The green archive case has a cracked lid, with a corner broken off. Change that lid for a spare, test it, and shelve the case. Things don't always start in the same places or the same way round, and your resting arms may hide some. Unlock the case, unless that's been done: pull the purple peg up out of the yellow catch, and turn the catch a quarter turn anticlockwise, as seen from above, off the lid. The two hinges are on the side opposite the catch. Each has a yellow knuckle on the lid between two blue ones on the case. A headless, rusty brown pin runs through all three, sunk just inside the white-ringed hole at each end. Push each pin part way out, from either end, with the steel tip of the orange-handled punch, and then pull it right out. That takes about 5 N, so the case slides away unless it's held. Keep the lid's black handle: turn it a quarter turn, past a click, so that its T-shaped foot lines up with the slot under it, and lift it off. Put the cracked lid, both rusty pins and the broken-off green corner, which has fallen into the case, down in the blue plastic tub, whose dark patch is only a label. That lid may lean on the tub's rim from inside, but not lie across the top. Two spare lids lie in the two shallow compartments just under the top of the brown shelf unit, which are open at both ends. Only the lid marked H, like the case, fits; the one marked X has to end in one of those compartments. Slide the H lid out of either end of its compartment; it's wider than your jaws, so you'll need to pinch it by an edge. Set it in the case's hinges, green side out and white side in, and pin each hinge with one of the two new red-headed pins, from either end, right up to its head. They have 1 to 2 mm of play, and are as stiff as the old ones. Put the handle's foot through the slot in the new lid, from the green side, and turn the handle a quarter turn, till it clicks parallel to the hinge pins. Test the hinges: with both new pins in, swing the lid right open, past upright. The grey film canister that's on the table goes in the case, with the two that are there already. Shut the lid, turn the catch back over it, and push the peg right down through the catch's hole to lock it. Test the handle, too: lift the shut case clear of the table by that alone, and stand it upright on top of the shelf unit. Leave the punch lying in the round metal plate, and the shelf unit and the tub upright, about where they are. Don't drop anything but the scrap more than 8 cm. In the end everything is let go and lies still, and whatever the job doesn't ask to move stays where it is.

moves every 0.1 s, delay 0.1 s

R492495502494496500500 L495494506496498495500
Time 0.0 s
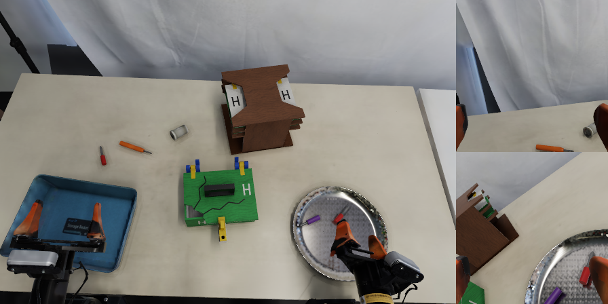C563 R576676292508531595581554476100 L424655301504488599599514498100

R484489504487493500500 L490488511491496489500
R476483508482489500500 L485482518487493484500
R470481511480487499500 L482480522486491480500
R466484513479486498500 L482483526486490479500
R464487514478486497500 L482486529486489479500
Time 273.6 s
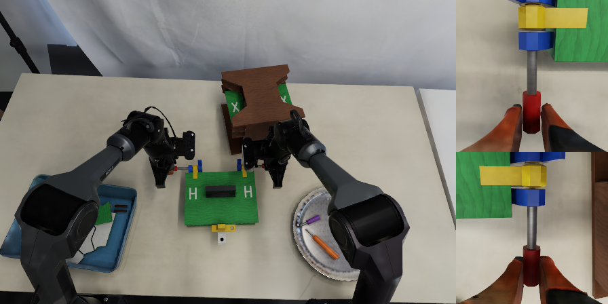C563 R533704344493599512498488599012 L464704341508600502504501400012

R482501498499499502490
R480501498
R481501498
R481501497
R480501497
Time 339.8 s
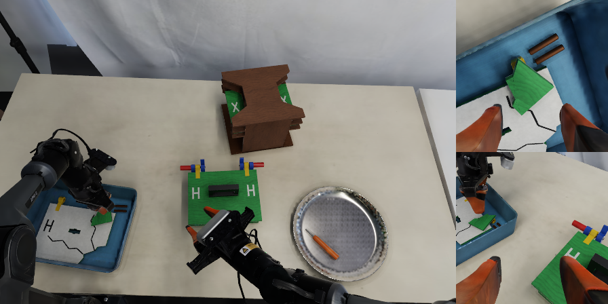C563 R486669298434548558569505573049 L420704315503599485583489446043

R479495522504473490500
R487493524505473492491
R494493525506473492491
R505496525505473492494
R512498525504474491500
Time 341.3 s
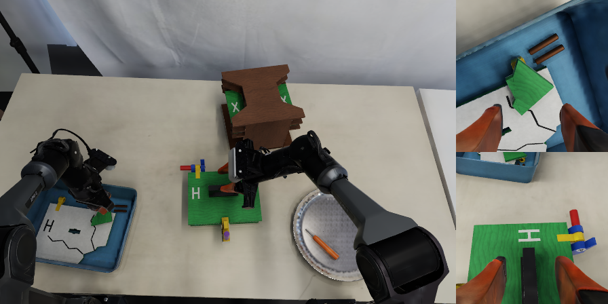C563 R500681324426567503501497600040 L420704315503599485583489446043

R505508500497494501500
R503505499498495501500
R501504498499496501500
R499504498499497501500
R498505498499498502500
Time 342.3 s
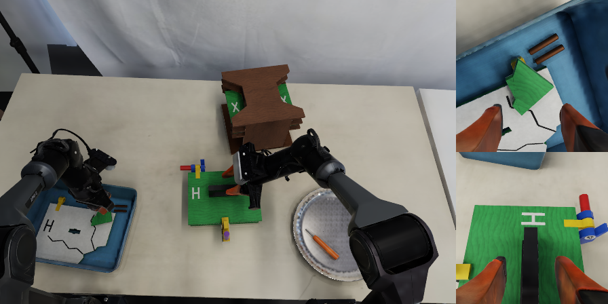C563 R503687324427568497495499600040 L420704315503599485583489446043

R498499499
R498499499
R499499498
R499499498
R499499498
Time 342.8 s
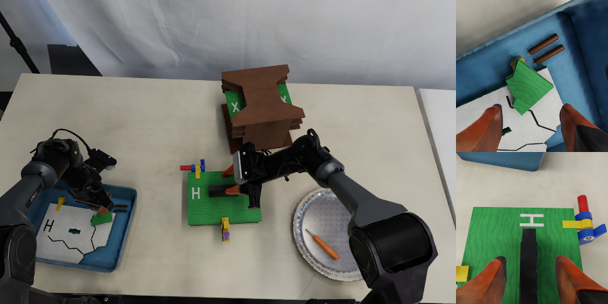C563 R502687324426567497496499600040 L420704315503599485583489446043

R499499498
hold
hold
hold
hold
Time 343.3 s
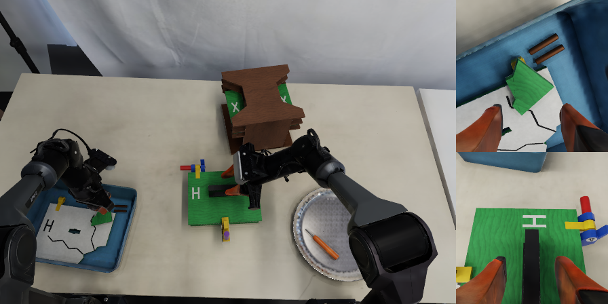C563 R502687324426567496495500600040 L420704315503599485583489446043

R499504500
R499508501
R497512501
R496515501
R496516501
R495517500
R495515500
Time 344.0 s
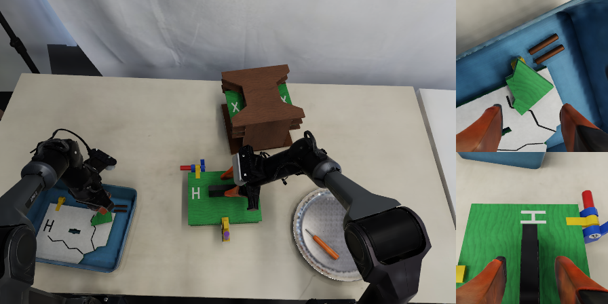C563 R502691324425566496495501600040 L420704315503599485583489446043

R495514500
R497509500
R498506500
R499503500
R499503500
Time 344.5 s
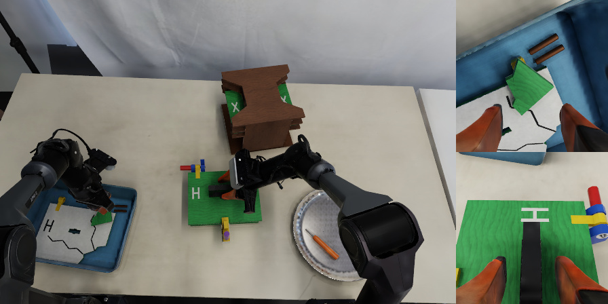C563 R500695324425566496495501600040 L420704315503599485583489446043

R499503500500500499491
R499503500500500499491
R500502500500500499495
hold
hold
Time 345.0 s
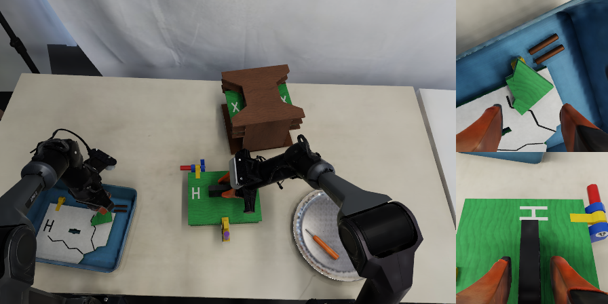C563 R500696324425566496495500600032 L420704315503599485583489446043

hold
R500500500500500500486
R500500500501500500486
R500500500501500500493
hold
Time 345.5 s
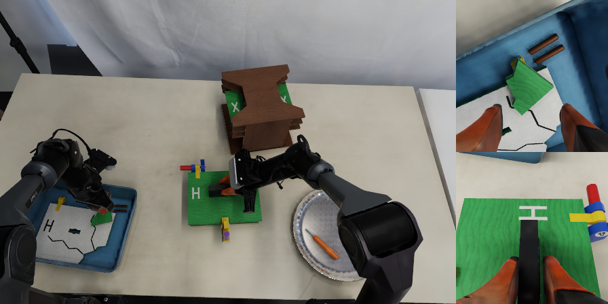C563 R500696324426567496495500600019 L420704315503599485583489446043

hold
hold
R500499500500500500480
R500499500500500500480
R500499500500500500487
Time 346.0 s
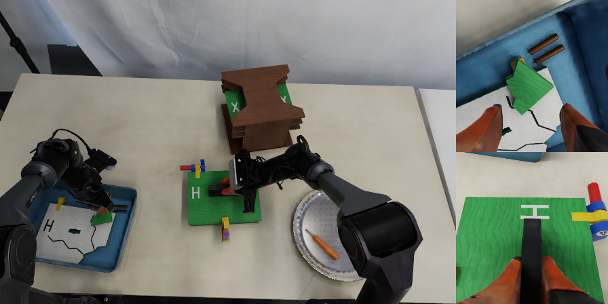C563 R500696324426567496495500600014 L420704315503599485583489446043

R500499500500500500487
R500499500500500500487
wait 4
R500496500
R500493500
R500488500
R499484500
R498477501
R497470501
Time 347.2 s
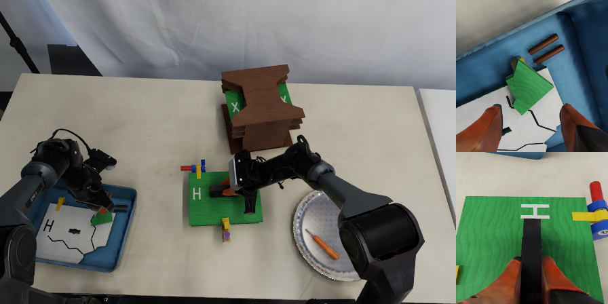C563 R501696323427569496495501600014 L420704315503599485583489446043

R496465501
R495462501502499504490
R495468502502499504490
R495475503502500504490
R495480503502500504490
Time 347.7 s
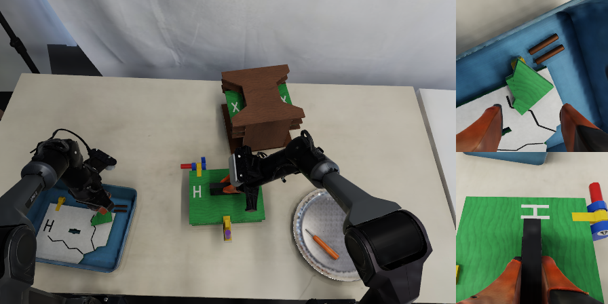C563 R501690323428570495495502600014 L420704315503599485583489446043

R496482503502500504490
R495482503502500504490
R495482503502500504490
R496484503502500503490
R497489502
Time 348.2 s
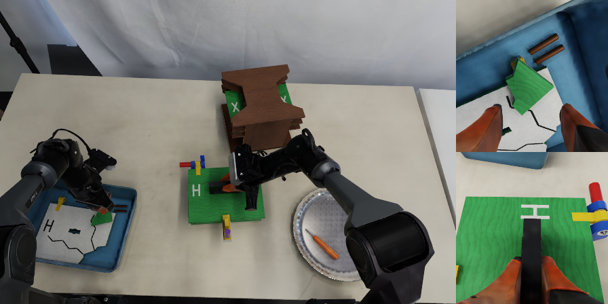C563 R501687323428569495494501600014 L420704315503599485583489446043

R498494501
R499498501
hold
hold
hold
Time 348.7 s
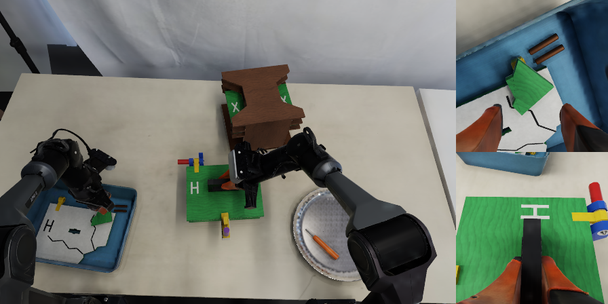C563 R500685323427568496494500600014 L420704315503599485583489446043

R501484504500507501490
R503467507500513501490
R504452509500520501490
R505445512500523500490
R506445514501524499490
R505445515501524499490
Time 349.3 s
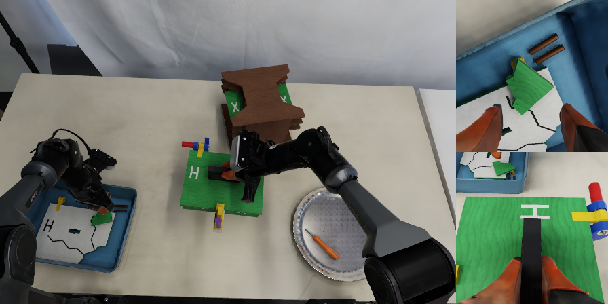C563 R501669325426566510515502599014 L420704315503599485583489446043

R505446515502525499490
R505446516502525499490
R506447519503526499490
R507447522503526499490
R511459532504525500490
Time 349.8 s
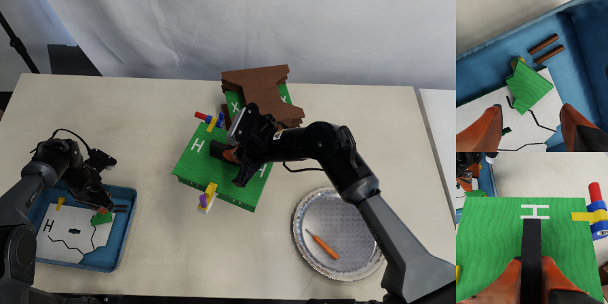C563 R502648328434569530544503590014 L420704315503599485583489446043

R515471540504524500490
R518484548505523500490
R519493554505522500490
R516497548506518500490
R516495550507517500490
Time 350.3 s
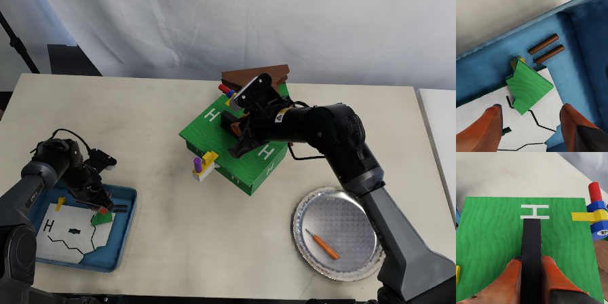C563 R508641339446571545567504574014 L420704315503599485583489446043

R517491553508518501490
R515489547509516501490
R517489550509517501490
R518489552509518500490
R515488547509516501490
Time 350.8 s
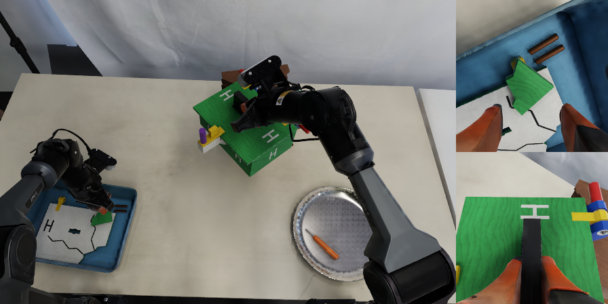C563 R514642353457572554580504559014 L420704315503599485583489446043

R517489547509516500490
R517489548509516500490
R517489548509516500490
R518489546509516499490
R518490544509515499490
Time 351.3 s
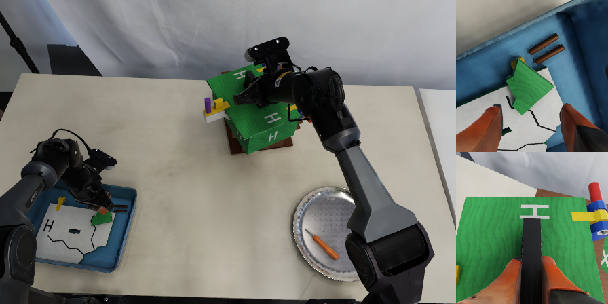C563 R520643367469573561591504542014 L420704315503599485583489446043

R517489543509514499490
R517488543509514499490
R518488543509514499490
R516490538509512499490
R515492534509511498490
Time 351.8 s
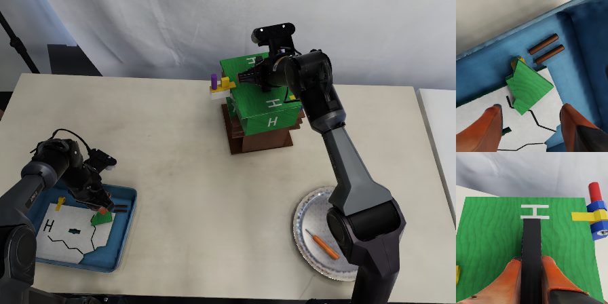C563 R525646381482573566597503523014 L420704315503599485583489446043

R512496526509507498490
R508500520510504498490
R506502516510502498490
R504502515511501498490
R503493513511500499490
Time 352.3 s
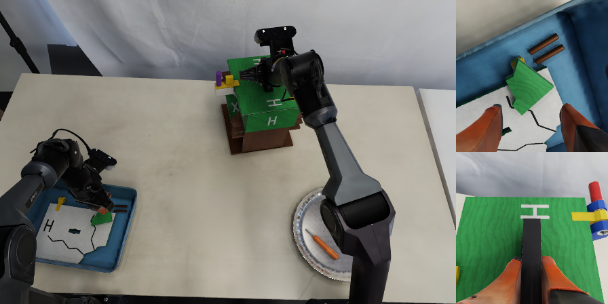C563 R528652384487574566599503517014 L420704315503599485583489446043

R503494512510500499490
R503496512509500498490
R503498512509500498490
R503500512508500498490
R503502511508500498490
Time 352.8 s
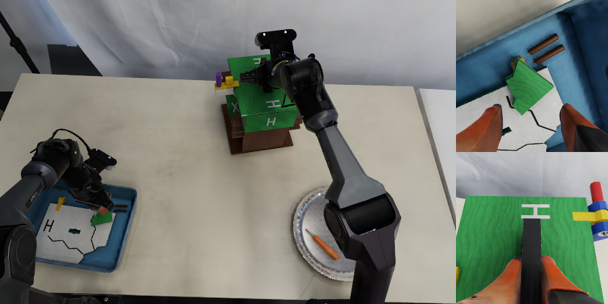C563 R528653385486572568599503517014 L420704315503599485583489446043

R503504511507500498490
R503505511506500497490
R503504511506501497490
R503503510505501497490
R503503510505500497490
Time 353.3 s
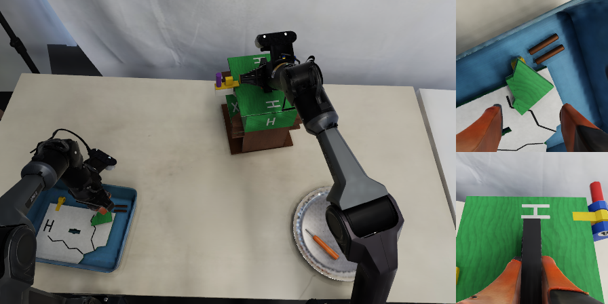C563 R528653385486570570599503517014 L420704315503599485583489446043

R503503509504500497490
R503503509504500497490
R503502508504500498490
R502502507503500498490
R501501505
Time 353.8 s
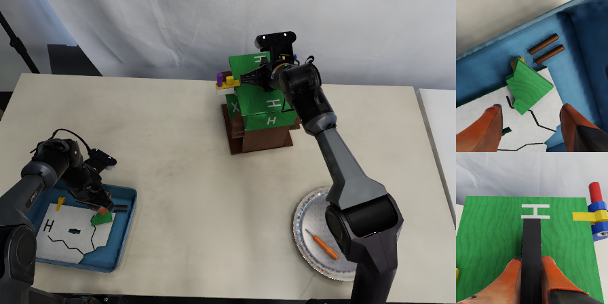C563 R528654387487568572599501517014 L420704315503599485583489446043

R501501503
hold
hold
hold
R500501500500500500531
R500501500500500500531
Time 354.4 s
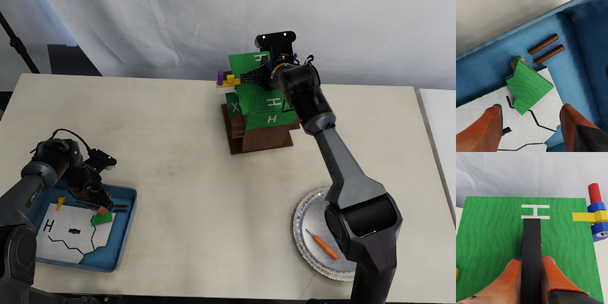C563 R529654388488567573599500516017 L420704315503599485583489446043

R500501500500500500523
R500504497498500500505
R500505497
R500504497
R500504497
R500497495
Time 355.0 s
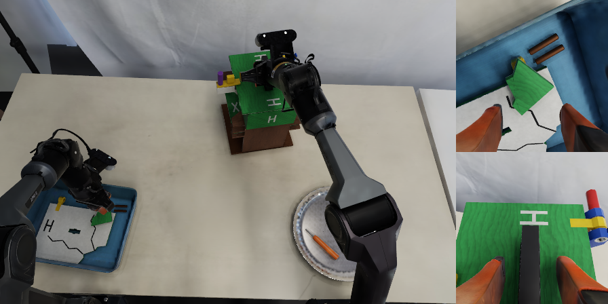C563 R529653388488566574599499517042 L420704315503599485583489446043

R501490493
R501482491
R500475490
R503470482
R506467475
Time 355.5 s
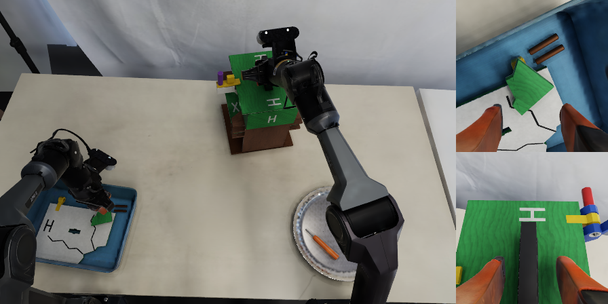C563 R530649386489568573599500516042 L420704315503599485583489446043

R508471466
R510478462
R509485463498499499500
R507489468
R506493473
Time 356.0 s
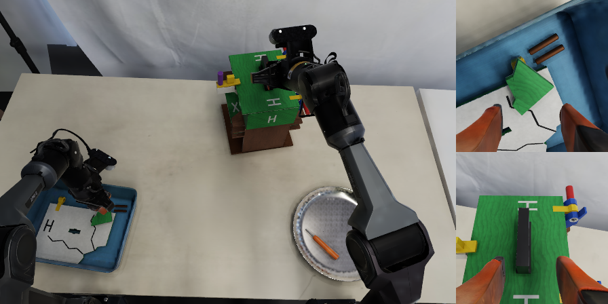C563 R534638373488567574599500515042 L420704315503599485583489446043

R504496477
R503498480
R502498484
R501498486
R500498488
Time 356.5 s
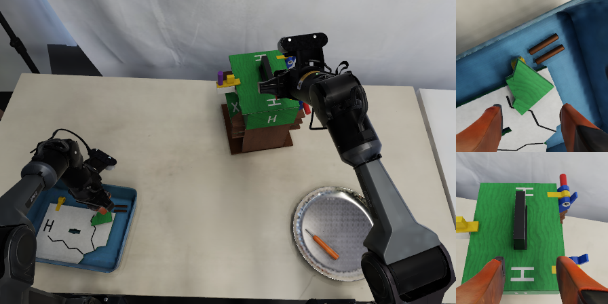C563 R536635365489568573599500515042 L420704315503599485583489446043

R500499489
R500499490
R500498490
R499499492
R498500495
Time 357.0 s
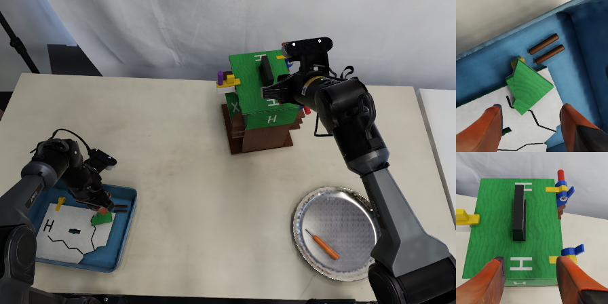C563 R537634362489568573599500515042 L420704315503599485583489446043

R497501497
R497501498
R497501498
R498501498
R498501498
hold
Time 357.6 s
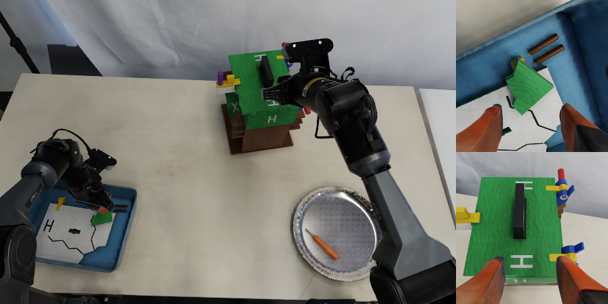C563 R537634361489568573599500516042 L420704315503599485583489446043

hold
hold
hold
hold
hold
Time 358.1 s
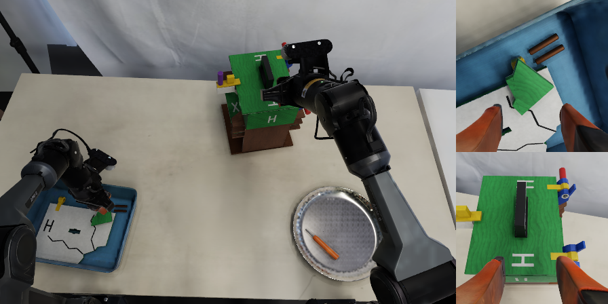C563 R537634360488568572599500516042 L420704315503599485583489446043

hold
hold
hold
hold
hold
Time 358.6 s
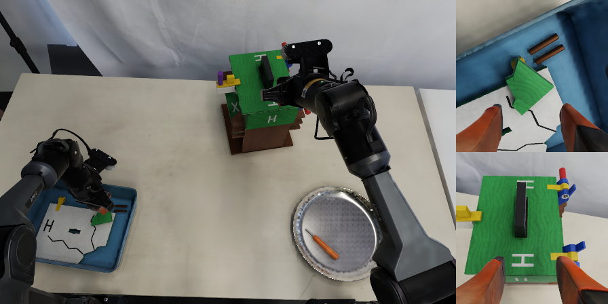C563 R537634360488568573599500516042 L420704315503599485583489446043

hold
hold
hold
hold
hold
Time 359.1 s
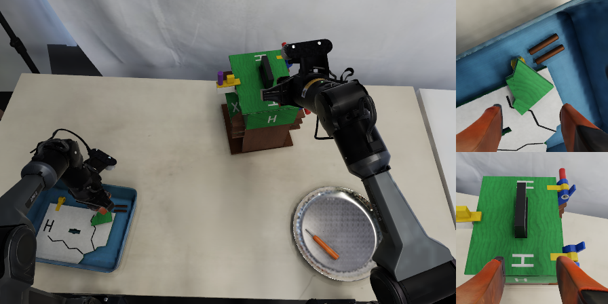C563 R537634361488568573599500516042 L420704315503599485583489446043

done
